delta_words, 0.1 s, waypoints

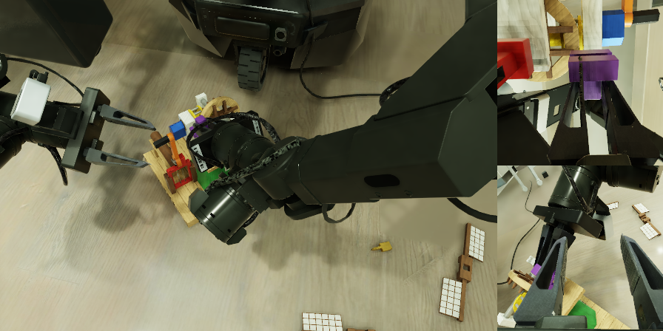R -139 361 288, 98 8 -21, -22 40 -89, 44. L -70 412 366, -53 41 74, -82 0 -58, 13. Camera 642, 0 82 58, 100 0 0

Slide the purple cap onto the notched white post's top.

R tipaway 0 open 1 L right 5 up 1 away 2 tipnear 1 cw 1 close 13
